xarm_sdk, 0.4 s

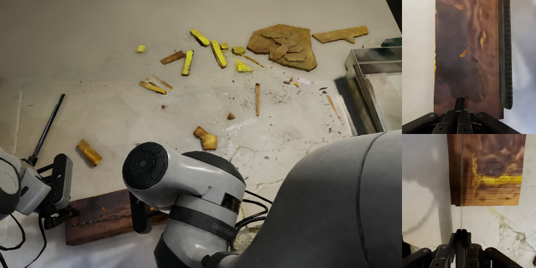R 279 30 86, 1 -12 -99, 100 4 0, 17. L 321 331 58, -21 -22 -95, -97 -4 22, 0. Camera 147 21 772, 43 -8 -90, -19 -98 0
right.set_servo_cartesian([278.7, 29.7, 86.2, 179.7, 6.9, 92.0])
right.set_gripper_position(163)
left.set_servo_cartesian([321.2, 331.3, 58.2, 166.8, -11.7, -85.1])
left.set_gripper_position(4)

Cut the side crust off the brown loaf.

right.set_servo_cartesian([267.5, 40.1, 73.9, 179.6, 7.1, 93.5])
right.set_gripper_position(4)
left.set_servo_cartesian([318.6, 333.5, 48.3, 165.5, -11.3, -85.0])
